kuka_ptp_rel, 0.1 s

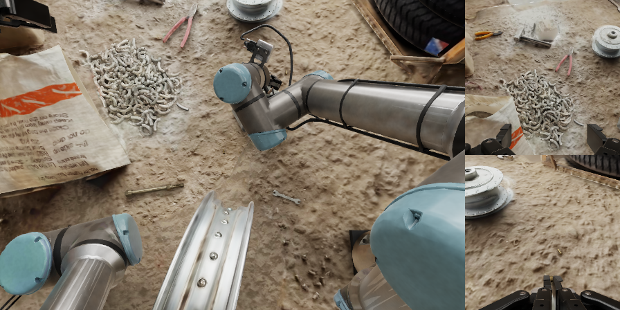R joints 124 -65 112 -159 -127 -124, 529 -94 122, 59 -34 -74, -50 -87 0, 6. L joints -75 -54 -112 -74 82 -168, 382 343 450, 51 0 -86, 1 -100 1, 88. Camera 72 3 770, 29 0 -96, 2 -100 0

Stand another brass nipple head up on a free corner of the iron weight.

R: PTP_REL {A1 0.00, A2 0.05, A3 -0.02, A4 -0.12, A5 0.05, A6 -0.20}
R: GRIP(0.0)
L: GRIP(87.6)
